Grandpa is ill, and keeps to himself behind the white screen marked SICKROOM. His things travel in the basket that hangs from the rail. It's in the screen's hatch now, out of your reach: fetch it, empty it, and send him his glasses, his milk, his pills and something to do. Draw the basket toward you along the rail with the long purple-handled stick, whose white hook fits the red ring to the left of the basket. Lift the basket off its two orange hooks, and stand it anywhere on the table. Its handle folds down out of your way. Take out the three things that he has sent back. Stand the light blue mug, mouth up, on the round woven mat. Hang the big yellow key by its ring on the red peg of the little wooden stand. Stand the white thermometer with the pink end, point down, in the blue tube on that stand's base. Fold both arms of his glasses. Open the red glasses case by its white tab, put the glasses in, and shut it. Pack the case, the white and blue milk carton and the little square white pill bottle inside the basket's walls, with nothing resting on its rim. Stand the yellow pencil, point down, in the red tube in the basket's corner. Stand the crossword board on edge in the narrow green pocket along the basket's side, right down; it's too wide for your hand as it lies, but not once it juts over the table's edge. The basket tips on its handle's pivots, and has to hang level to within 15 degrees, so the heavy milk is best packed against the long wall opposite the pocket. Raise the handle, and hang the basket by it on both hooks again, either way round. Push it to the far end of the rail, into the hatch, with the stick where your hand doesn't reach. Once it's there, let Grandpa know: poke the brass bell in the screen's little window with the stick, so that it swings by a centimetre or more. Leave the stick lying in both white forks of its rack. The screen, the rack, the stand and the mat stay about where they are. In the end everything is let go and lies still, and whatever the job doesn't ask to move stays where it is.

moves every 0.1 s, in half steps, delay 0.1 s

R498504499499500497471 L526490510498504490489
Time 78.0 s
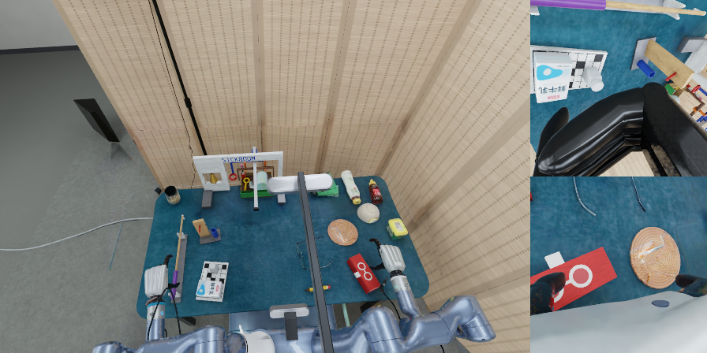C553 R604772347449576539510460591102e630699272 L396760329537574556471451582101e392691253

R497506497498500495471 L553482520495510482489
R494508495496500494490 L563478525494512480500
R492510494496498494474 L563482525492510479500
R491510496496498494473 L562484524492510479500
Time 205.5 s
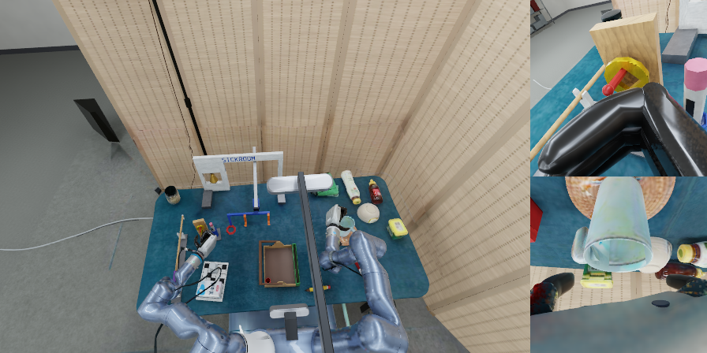C553 R585778391566574513480501598087e576700327 L408791382439541568579529553025e407714294

hold
hold
hold
hold
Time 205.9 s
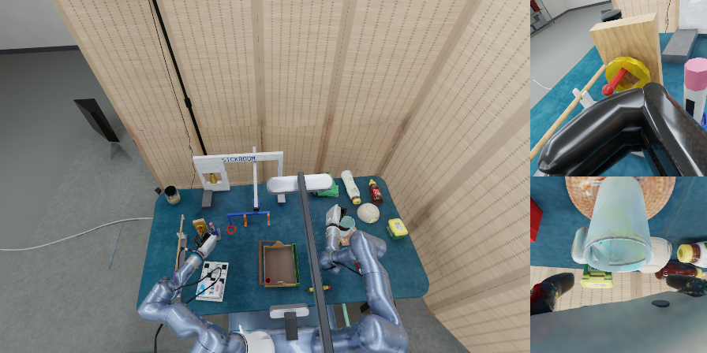C553 R585778391566574513480501598088e577700327 L408791382439541568579529553025e407714294

hold
hold
hold
hold
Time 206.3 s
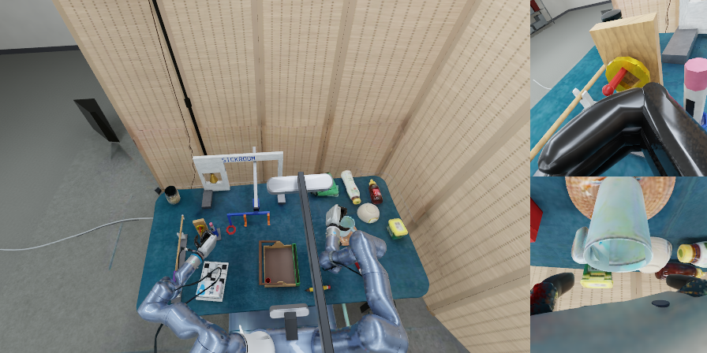C553 R585778391566574513480501598088e577700327 L408791382439541568579529553025e406713293

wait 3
L517490482
L532478464
L530476454497494492516
L523478451494490489516
L509488456491484482535
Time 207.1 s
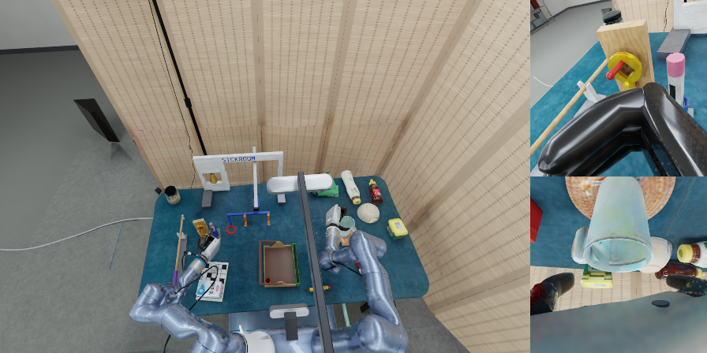C553 R585778391566574513480501598088e577700327 L415786373439545566579527555037e403707291

L494496464487478476530
L486500467487476476528
L489502466487476476518
L489504466485476475513
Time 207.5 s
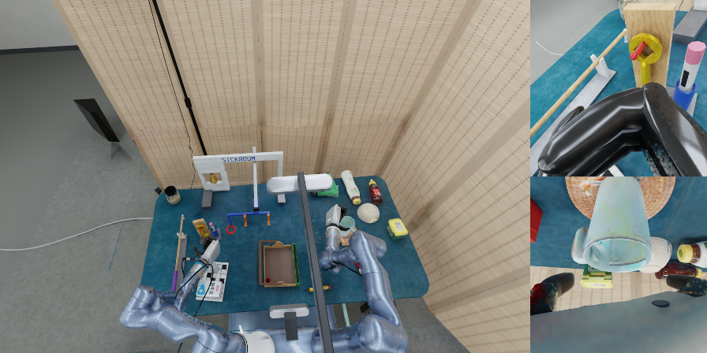C553 R585778391566574513480501598088e577700327 L414786366439561551574519565077e399701288

L489504466485476475507
L489504466487476476505
L491504467488476474500
L491502467485476475500
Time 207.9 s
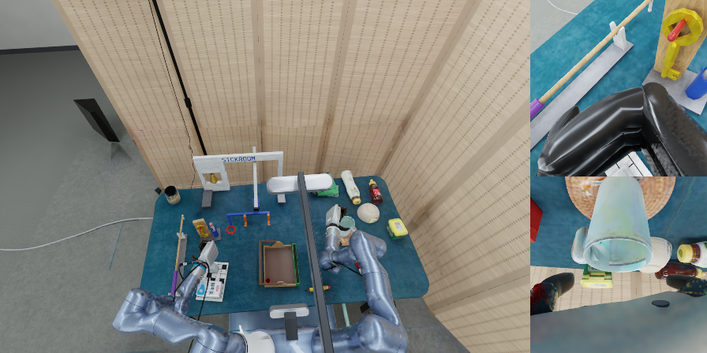C553 R585778391566574513480501598088e577700327 L413787360444575536566514574081e398697285

L489502466485476475500
L491504467487476476500
L492504465487476476500
L494502464487476476500
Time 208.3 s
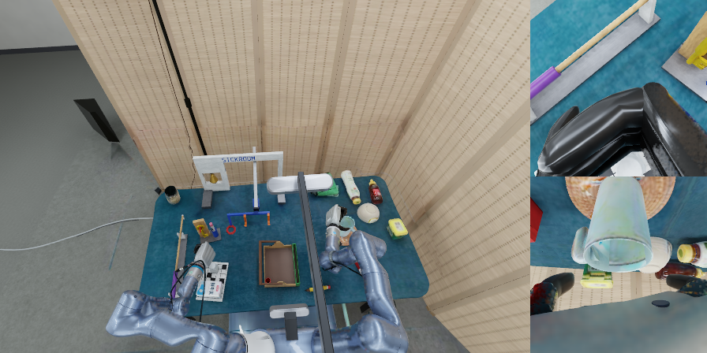C553 R585778391566574513480501598088e577700327 L412788352454587518554511583082e396692282

L492502465487476476500
L494504466485476475500
L494502466487478476500
L496502465487478476500
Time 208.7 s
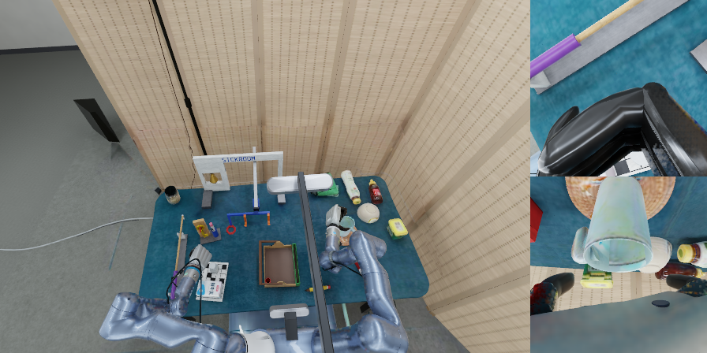C553 R585778391566574513480501598088e577700327 L411788345470595502541511590082e396687280

L496502465487478476500
L498502466487478476500
L496502465485478475500
L503504464485476475500
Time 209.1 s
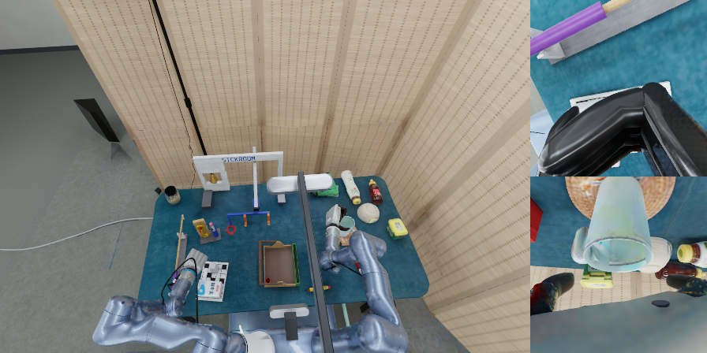C553 R585778391566574513480501598088e577700327 L411789338489599489528514595082e396682277

L508506464486478478500
L530512459485478475500
L538514460488478479500
L530510474491486485500
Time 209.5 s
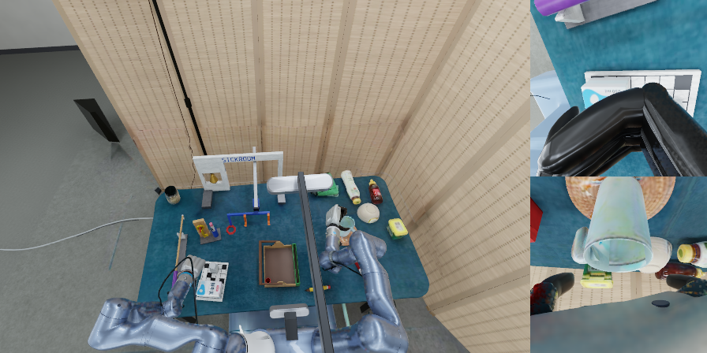C553 R585778391566574513480501598088e577700327 L415790330509597478515520597082e396679275

L525510483495492491500
L532510484495494491500
L534510483495494491500
L524508487496494494500
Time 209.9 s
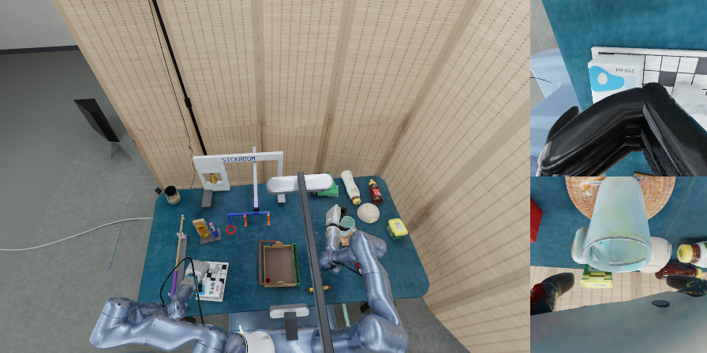C553 R585778391566574513480501598088e577700327 L421792326519595475509523597082e396681276

L520508490497496497500
L515506491497496497500
L514506493
L514504493499498497500
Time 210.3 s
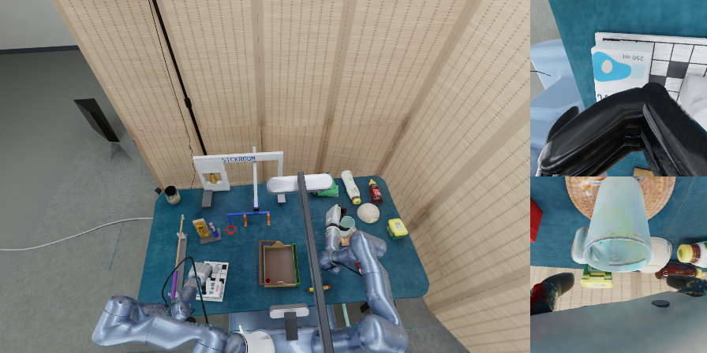C553 R585778391566574513480501598088e577700327 L424793325521594474507525597082e396682277

L517504492497498497500
L513506491497496497500
L509504495
L503502497
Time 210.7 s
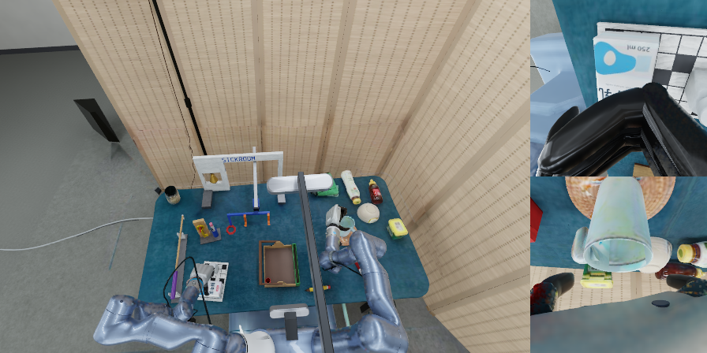C553 R585778391566574513480501598088e577700327 L427794323524593474505526596082e396684277

hold
hold
L501520498
L501534498
L502528496
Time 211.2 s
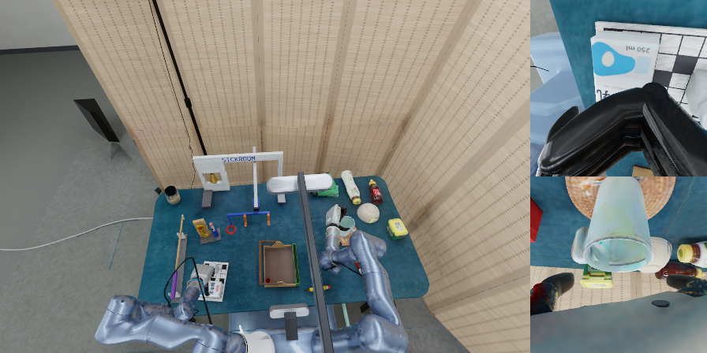C553 R585778391566574513480501598088e577700327 L427798323524593474505526596082e395686278

L501522498
L500522500
L501520498
L501516498
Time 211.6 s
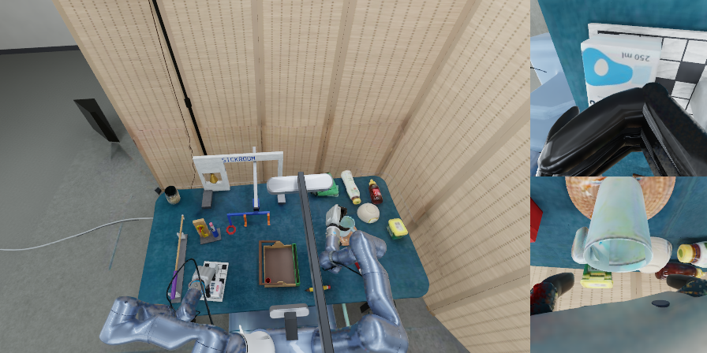C553 R585778391566574513480501598088e577700327 L427802323524593474505526596082e395691278

L501510498
L501510498
L500514500
L501516498
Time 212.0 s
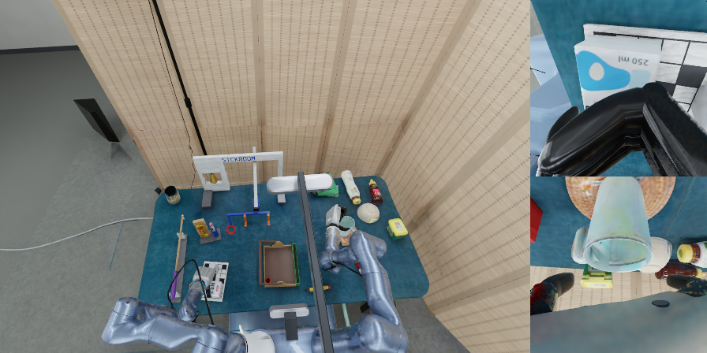C553 R585778391566574513480501598088e577700327 L427804323524593474505526596082e395693278

L501512498
L498506499500502500483
L498502499500502500483
L501502498500500500493
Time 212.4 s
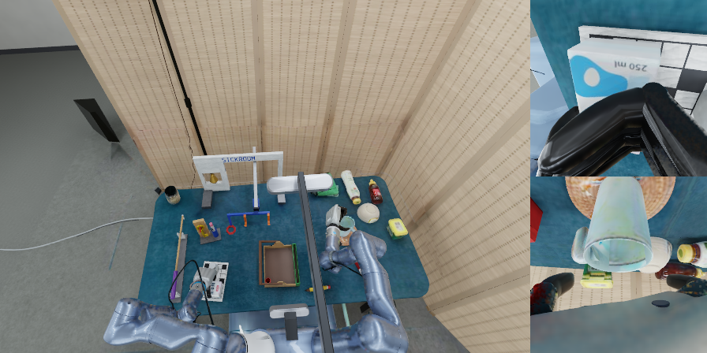C553 R585778391566574513480501598088e577700327 L427806323524593473506526596071e395695278

hold
hold
hold
L500500500500500500480
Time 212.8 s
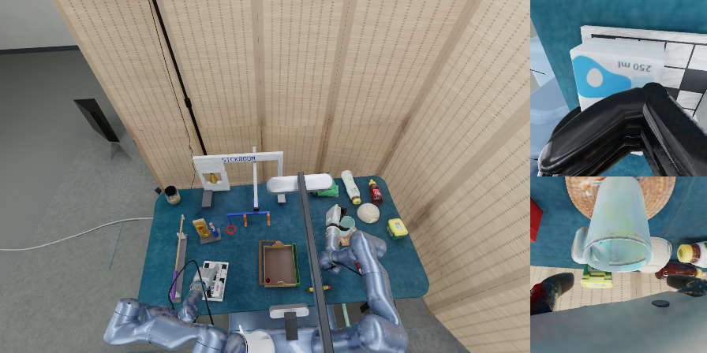C553 R585778391566574513480501598088e577700327 L427806323524593474506526596071e395695278

L500500500500500500480
L500500500500500500490
L500500500500500500490
L500500500500500500490
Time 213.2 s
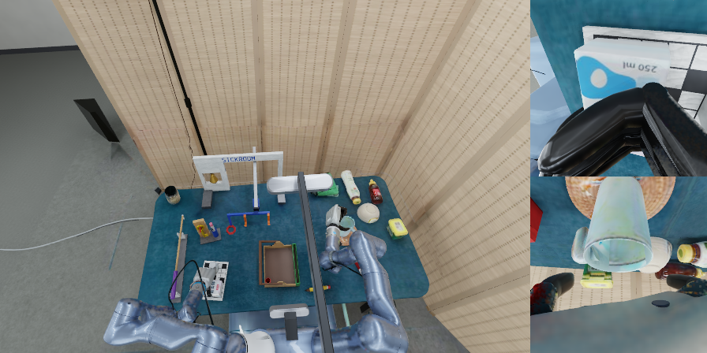C553 R585778391566574513480501598088e577700327 L427806323524593473506526596064e395693278

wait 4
L506476501501504498490
L511452501501510498490
L525458503503524497490
L540476503506534496490
L549486498504540495490
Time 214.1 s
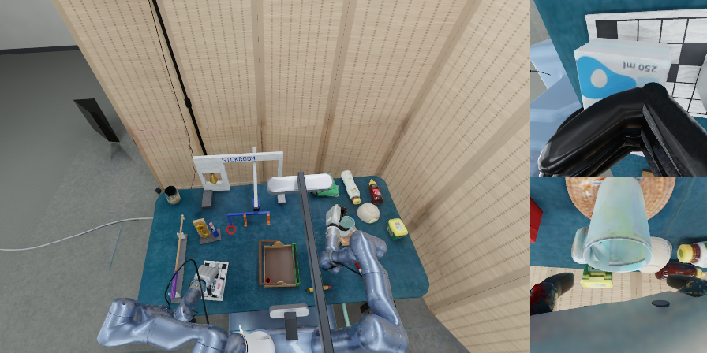C553 R585778391566574513480501598088e577700327 L433799322523593471521524595064e395688276

L546488501504540495490
L549484503503540497490
L552482502503540497490
L557478506505540498490
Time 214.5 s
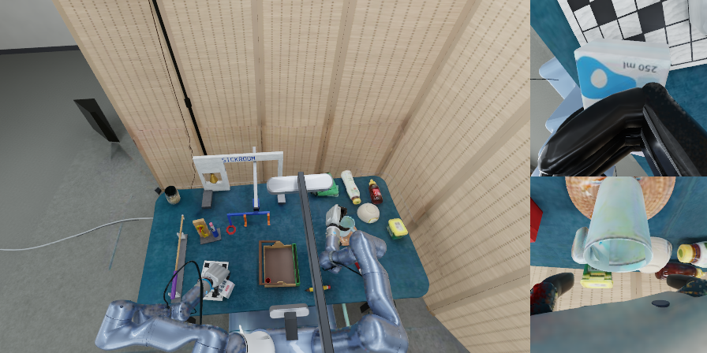C553 R585778391566574513480501598088e577700327 L442797322518593468544521587064e395687276

L554476507504542500490
L560474508503542499490
L557472511505542503490
L558470513505542503490
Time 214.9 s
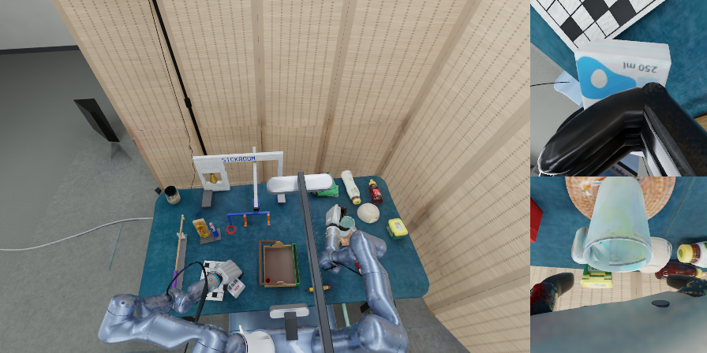C553 R585778391566574513480501598088e577700327 L454792323511593465567519571064e396685280

L559470516505542503490
L557468520506544505490
L555466523505542504490
L556464530505542504490
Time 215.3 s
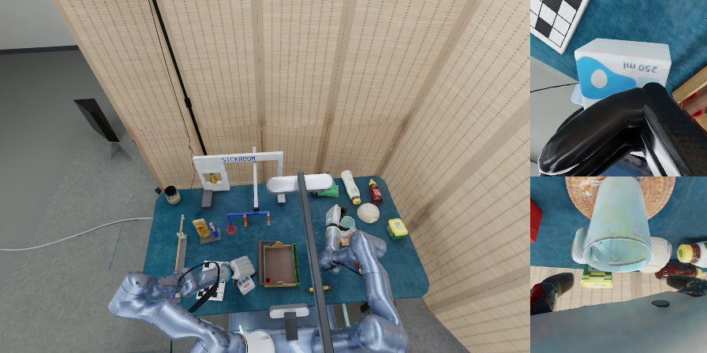C553 R585778391566574513480501598088e577700327 L468785326499594465586519547064e406677294

L556466530506542505490
L537478519505528503490
L542486519504522502490
L553490524503526503490
